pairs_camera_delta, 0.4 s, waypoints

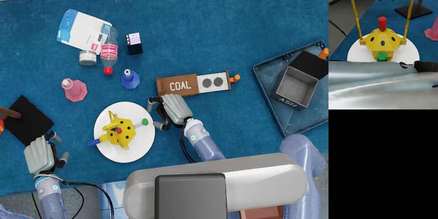R -35 25 1028, -81 39 45, -36 -92 15, 35, tips -34 82 131, -32 137 132, -28 83 92, -42 84 79, -72 97 92. L -318 121 1007, 48 -13 87, -52 -84 16, 35, tips 17 79 125, 15 136 127, 15 85 84, 29 85 71, 58 99 87. Camera 1121, 0 -16 -99

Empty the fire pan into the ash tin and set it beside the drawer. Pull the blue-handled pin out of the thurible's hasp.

R: position x=+0 y=+0 z=+0 rotation rx=+0.0 ry=-0.1 rz=+0.0 grip=+7 thumb thumb_x=+0 thumb_y=+0 thumb_z=+0 index index_x=+0 index_y=+0 index_z=+0 | L: position x=+64 y=-8 z=+24 rotation rx=-0.3 ry=-1.7 rz=+10.0 grip=+6 index index_x=+0 index_y=+0 index_z=+0 little little_x=+0 little_y=+0 little_z=+0
